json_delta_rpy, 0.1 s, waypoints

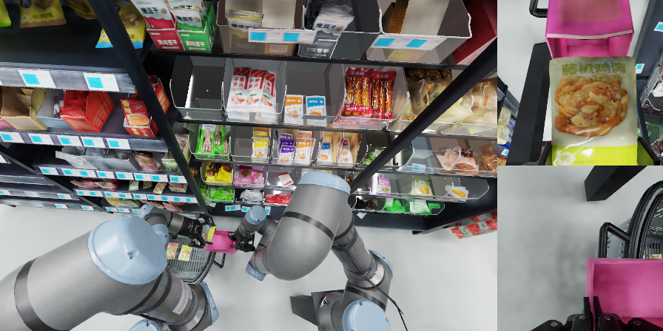R 316 53 545, -14 29 -95, 13 95 27, 5. L 331 158 669, -15 -74 -66, 98 -17 -3, 75. Camera 114 27 1622, 51 -5 -86, -7 -100 1

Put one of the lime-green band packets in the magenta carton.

{"right": {"position": {"x": 0.6, "y": 0.0, "z": 0.1}, "rotation": {"roll": -0.2, "pitch": -0.3, "yaw": 0.3}, "grip": 0.00}, "left": {"position": {"x": -2.6, "y": -11.5, "z": -4.0}, "rotation": {"roll": 0.5, "pitch": 0.3, "yaw": 0.8}}}
